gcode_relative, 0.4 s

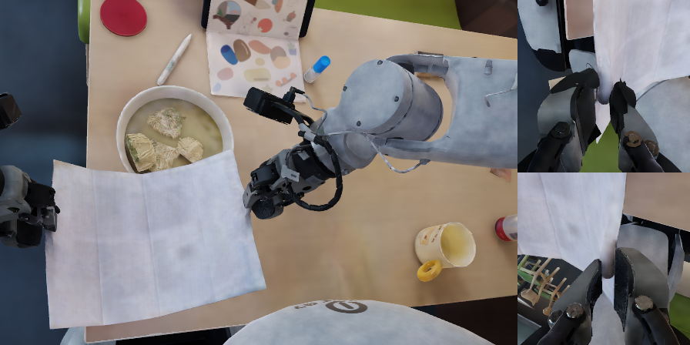R 272 -6 251, -23 41 -88, -3 -91 -41, 8. L 252 258 256, -16 -44 -88, 15 -89 42, 8. Camera 158 205 836, 24 -35 -90, -9 -94 34

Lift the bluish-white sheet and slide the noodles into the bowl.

T1 G91 G1 X-3.9 Y-0.2 Z-8.6 A0.0 B2.0 C-0.2 S0.0
T2 G91 G1 X-3.9 Y-0.4 Z-8.0 A-0.1 B2.1 C0.0 S0.0
